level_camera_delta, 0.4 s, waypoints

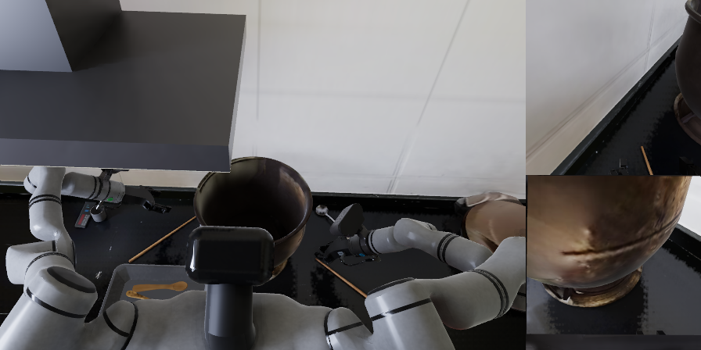R 193 874 575, -47 80 38, 62 -1 79, 19. L -278 802 696, 59 70 41, 58 0 -82, 66. Camera 930, 2 70 71, 100 -3 0

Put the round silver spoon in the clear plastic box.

R537509564501516502501
